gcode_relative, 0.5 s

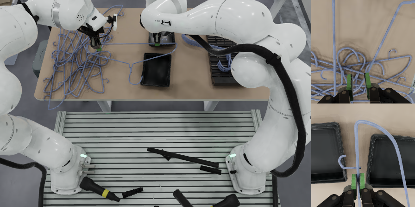R 530 4 89, 0 -1 -100, -100 -1 0, 4. L 476 276 128, -1 -5 -100, -99 -15 1, 20. Camera -192 7 945, 42 0 -91, 0 -100 0

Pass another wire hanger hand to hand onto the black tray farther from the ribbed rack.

T1 G91 G1 X-19.8 Y-55.3 Z-1.9 A0.0 B-0.3 C0.3 S0.0
T2 G91 G1 X37.1 Y40.7 Z-8.3 A0.7 B0.0 C20.8 S20.0
